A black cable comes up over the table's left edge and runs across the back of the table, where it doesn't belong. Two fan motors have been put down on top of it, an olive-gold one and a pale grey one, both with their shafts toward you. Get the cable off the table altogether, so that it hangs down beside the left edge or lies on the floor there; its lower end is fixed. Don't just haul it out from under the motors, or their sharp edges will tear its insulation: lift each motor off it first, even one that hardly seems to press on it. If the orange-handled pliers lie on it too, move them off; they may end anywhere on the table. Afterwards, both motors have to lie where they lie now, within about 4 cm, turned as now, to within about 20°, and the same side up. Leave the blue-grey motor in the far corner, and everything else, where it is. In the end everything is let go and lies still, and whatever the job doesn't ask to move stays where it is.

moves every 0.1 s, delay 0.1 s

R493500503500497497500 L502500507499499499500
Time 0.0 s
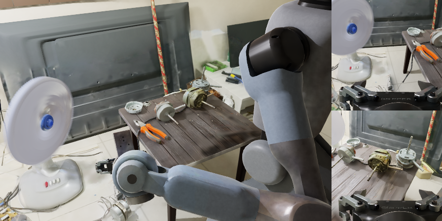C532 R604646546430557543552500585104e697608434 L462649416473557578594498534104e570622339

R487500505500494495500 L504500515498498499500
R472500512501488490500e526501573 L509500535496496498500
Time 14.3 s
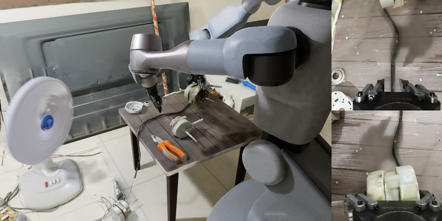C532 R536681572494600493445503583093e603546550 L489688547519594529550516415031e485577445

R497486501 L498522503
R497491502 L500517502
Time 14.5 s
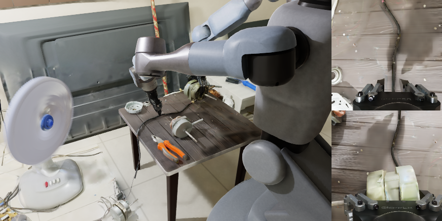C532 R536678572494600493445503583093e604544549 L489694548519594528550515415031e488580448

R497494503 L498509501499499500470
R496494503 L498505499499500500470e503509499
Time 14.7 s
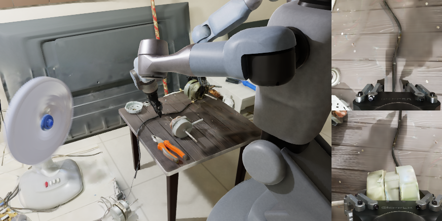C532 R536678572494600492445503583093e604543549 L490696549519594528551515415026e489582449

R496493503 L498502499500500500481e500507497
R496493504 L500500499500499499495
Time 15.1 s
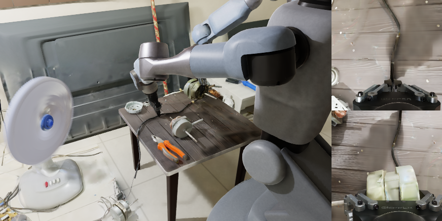C532 R536677572493600493445502583093e604543549 L489697549519594528550515415006e490584449

R498498501
R499498500
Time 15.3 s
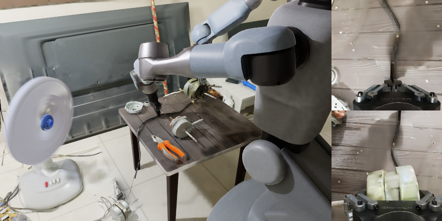C532 R535676572493600493445502583093e604543549 L489697549519594528551515415006e490584449

R499499500
hold
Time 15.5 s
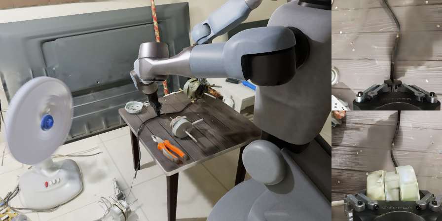C532 R535676572493600493445502583093e604543549 L489697549519594528551515415006e490584448

hold
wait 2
L496494498
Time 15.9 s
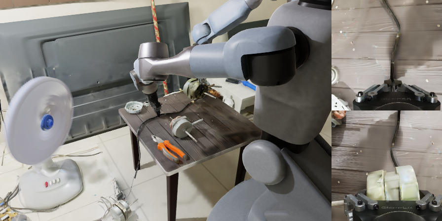C532 R535676572493600493445502583093e604543549 L489697548519594528551515415006e489584448

L493488496
L481484487501500501495
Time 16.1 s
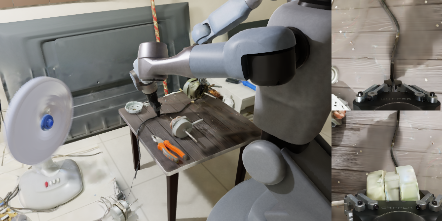C532 R535676572493600493445502583093e604543549 L488696548519594527551515415006e488583447

L474485479
L462491467502501502495
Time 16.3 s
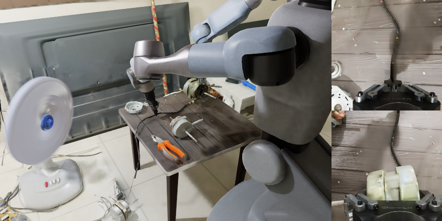C532 R535676572493600493445502583093e604543549 L484693544518594528551515415006e485581444

L458495460502502503495
L455499456502501504495e480500454
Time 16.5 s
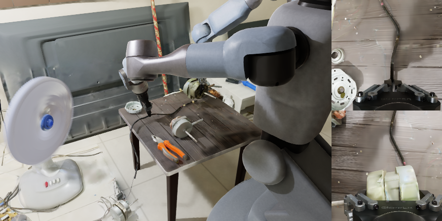C532 R535676572493600493445502583093e604543549 L476691537517594529550518415006e481579436

L456498457502501504495e484503455
L462499458503501501495
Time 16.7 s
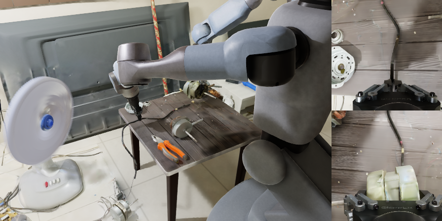C532 R535676572493600493445502583093e604543549 L465690528513594531548521415006e477578427

L461501456503501502495
L458503452500500505495
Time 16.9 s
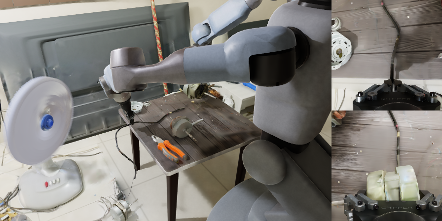C532 R535676572493600493445502583093e604543549 L457690520512594533547524415006e474578419

L459505449497499507495
L461505450497498508495e496502464
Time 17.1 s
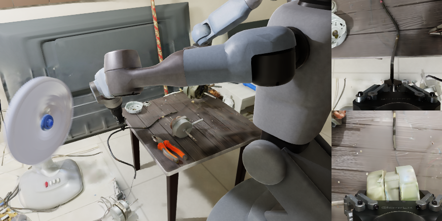C532 R535676572493600493445502583093e604543549 L448691509508594532547525415006e472577411

L460506448497497508495e498504462
L463510446497497507495
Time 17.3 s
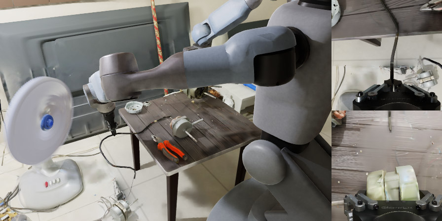C532 R535676572493600493445502583093e604543549 L438692498501595530546526415006e472576404

L463511447496498508495
L464518447496497508495
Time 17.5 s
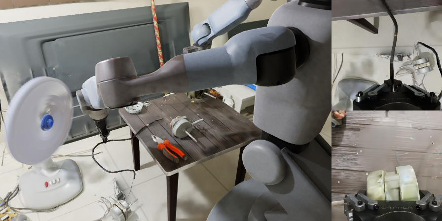C532 R535676572493600493445502583093e604543549 L430693488495596528546527416006e471577397

L466524447496497508495e504510477
L470534448495497508495e505517482
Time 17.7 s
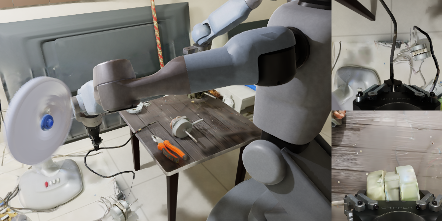C532 R535676572493600493445502583093e604543549 L423697478488596526546528416006e472577392

L472538453496497507495
L477545457496497507495
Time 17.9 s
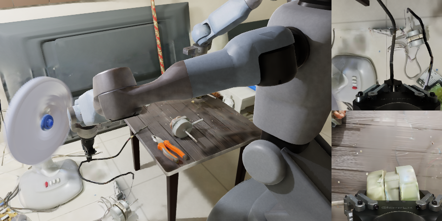C532 R535676572493600493445502583093e604543549 L417703468482596523546529416006e473580389

L478549459496497508495
L484547464496498507495
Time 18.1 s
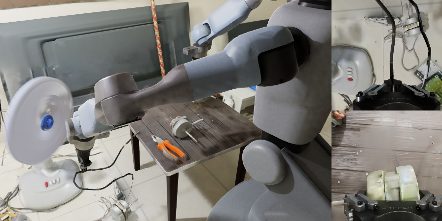C532 R535676572493600493445502583093e604543549 L412712461476595521546530416006e474584389

L486541468496498506495
L489527476496498504495
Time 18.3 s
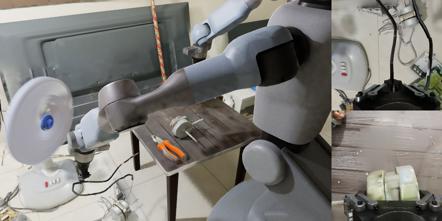C532 R535676572493600493445502583093e604543549 L409721455472594519545531416006e475589391

L492517483497498502495e506515502
L494507491499499502540e504509498
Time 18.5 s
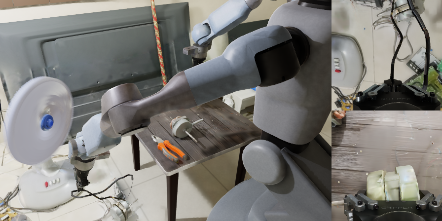C532 R535676572493600493445502583093e604543549 L407726451469594516545530416006e476592392

L498503495500499501540
L499499497500500500540
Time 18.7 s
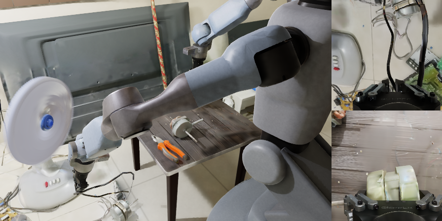C532 R535676572493600493445502583093e604543549 L406727450468593516546530416024e477594392

L500499499500500500540
L505494502501498499540
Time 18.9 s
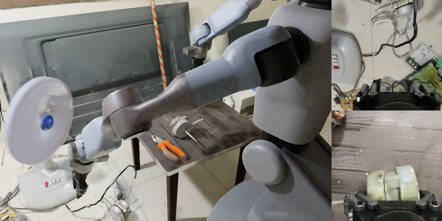C532 R535676572493600493445502583093e604543549 L406727449468593515546530416051e477593391

L509489505502496498540
L518475510506492497531
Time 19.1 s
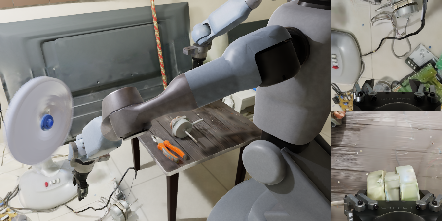C532 R535676572493600493445502583093e604543549 L407726449468594515548530417079e477592390

L527465515509489495518
L537455520512487493508
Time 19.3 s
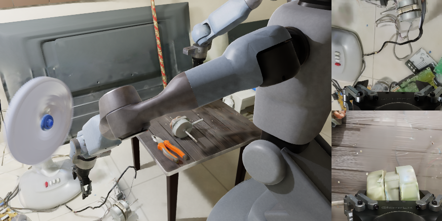C532 R535676572493600493445502583093e604543549 L410720450469594517555532423099e476589384

L542449524513486493500
L545446525513485493500
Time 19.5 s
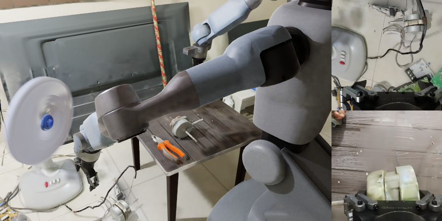C532 R535676572493600493445502583093e604543549 L417711453471593521565535432103e476584377

L546446526514485493500e510487463
L547448527514486493500e511491466
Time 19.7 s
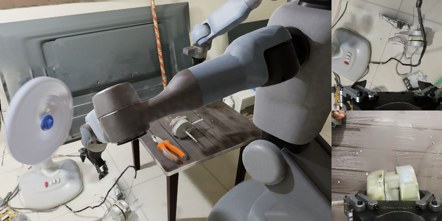C532 R535676572493600493445502583093e604543549 L425700457472592526574538445103e478580369

L550453524513485492500
L554458525513485492500
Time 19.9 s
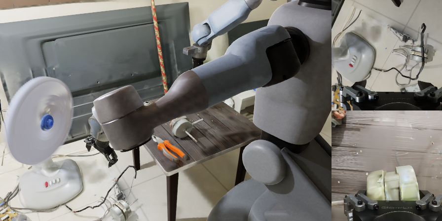C532 R535676572493600493445502583093e604543549 L434689461473591532582539458103e480578362

L556461526513485493500
L560468526512485493500
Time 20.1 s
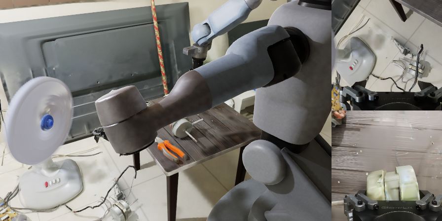C532 R535676572493600493445502583093e604543549 L444681466473589537589538473103e481575358

L563473527512486493500
L563479526512486494500
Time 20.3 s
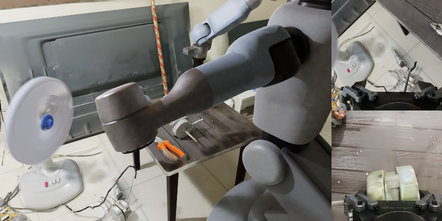C532 R535676572493600493445502583093e604543549 L456674472473587542593535488103e481573357

L564484527512486493500
L569493528512486492500
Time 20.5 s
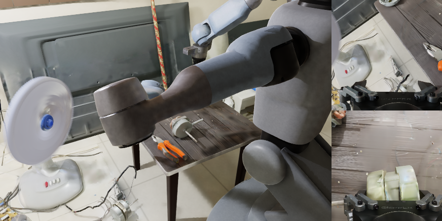C532 R535676572493600493445502583093e604543549 L467670477471584546595532503103e480573359

L569497529512485492500
L571502527512485492500
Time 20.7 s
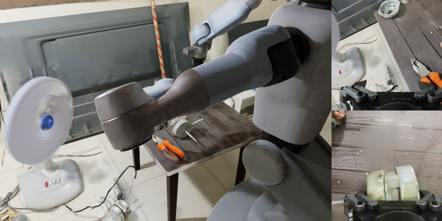C532 R535676572493600493445502583093e604543549 L479668483469581550595526517103e480578363

L570503527512485492500
L569506525512486491500
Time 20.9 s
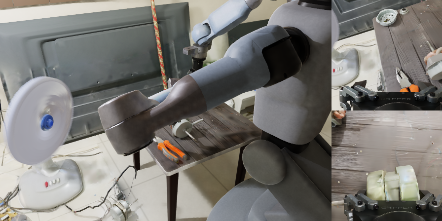C532 R535676572493600493445502583093e604543549 L492668489466577553593520531103e480587370

L566505525512486491500
L555506520509488493500
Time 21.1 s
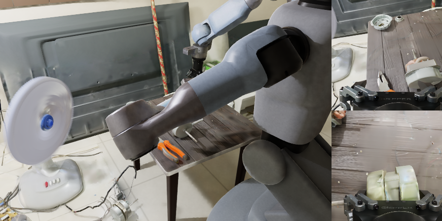C532 R535676572493600493445502583093e604543549 L505668494464574557590511543103e482598378

L547505517507490494500e529550527
L529505510504493496500e525536514
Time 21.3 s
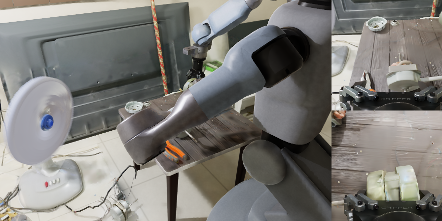C532 R535676572493600493445502583093e604543549 L515668499462571559586505550103e486608385

L520505505502496496500
L507503502
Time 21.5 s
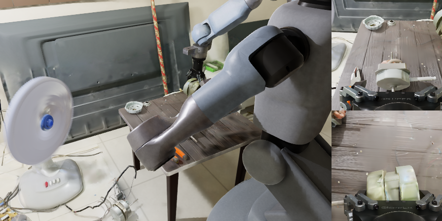C532 R535676572493600493445502583093e604543549 L521669500461571559584501554103e491615388

L504502501
hold
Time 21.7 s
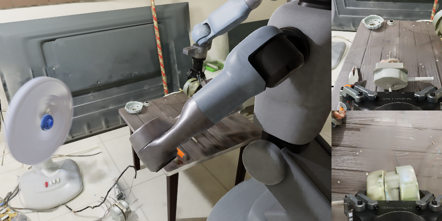C532 R535676572493600493445502583093e604543549 L522670501461571559584500555103e492616389

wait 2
R500509500500500499490 L497506504
R501517500500500497490 L494512509
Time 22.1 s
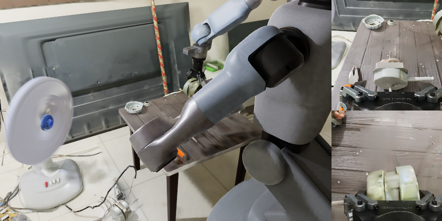C532 R535676573493600493445502583093e603543549 L522670501462571559584500555103e492616389

R502527499500500495490 L487522517
R503532501500500494490 L482529524
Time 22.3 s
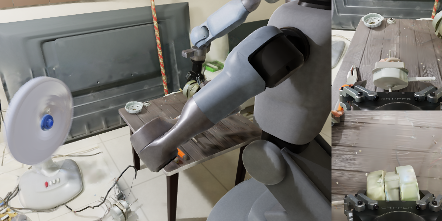C532 R535680572495600493445504583093e601546549 L521674503462571559584499555103e492617390

R503526503500500496490 L481527523e509511507
R503517504 L483523519e511512505
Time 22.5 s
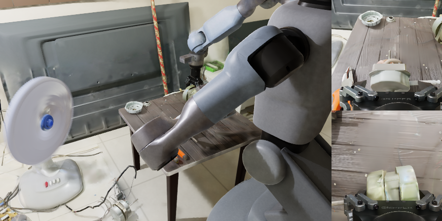C532 R535687571499600492445506583093e597551548 L517679508462571559584499555103e493618391

R502506505501500500514 L489518512
R501501503501500500511 L492514508
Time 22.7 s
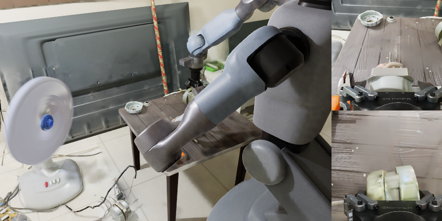C532 R535689572500600492445506583093e596553547 L515683512462571559584500555103e495620392

R501499501500500500509 L496507505500500501460
R504502499e505504503 L498503502500500501460
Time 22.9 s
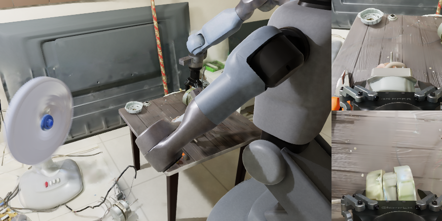C532 R534688573499600493445505584101e596553547 L513686513461571559583500555099e495621393

R505496499e507499503 L500501501500500500460
R506489499 L499501501500500500460
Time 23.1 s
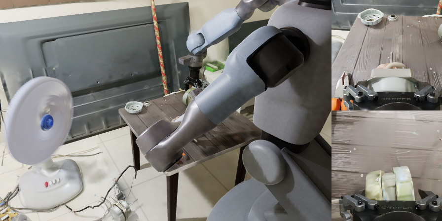C532 R534687573499600493445505584102e597553548 L513686514461571559583500555095e496621393

R506475501 L500501501500500500460
R506464501 L500501500
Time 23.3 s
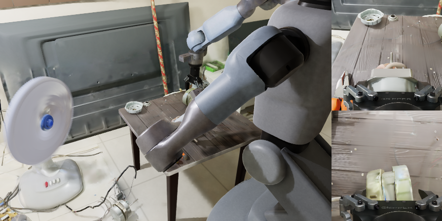C532 R534683574499600493446505584102e598550548 L513686514461571559583500555095e496621393

R509455505 L500495500
R513452507 L500490500
